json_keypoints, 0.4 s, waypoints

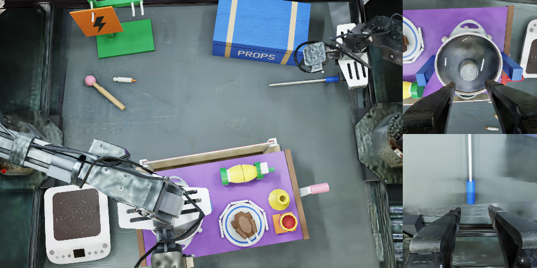R 185 -339 65, 2 -2 -100, 100 8 2, 35. L -157 74 234, -12 -2 -99, -14 99 0, 39. Camera -163 12 949, 21 1 -98, -2 -100 -1
{"right": {"points": [182.5, -336.7, 184.7, 157.0, -341.2, 64.3, 212.1, -337.0, 65.2]}, "left": {"points": [-142.3, 76.4, 352.6, -160.7, 103.8, 233.5, -152.6, 45.1, 233.5]}}

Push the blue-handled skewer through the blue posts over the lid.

{"right": {"points": [183.1, -338.6, 180.5, 155.5, -343.4, 60.5, 211.5, -340.1, 60.6]}, "left": {"points": [-141.7, 77.5, 352.4, -161.1, 105.0, 233.4, -153.1, 45.7, 233.5]}}
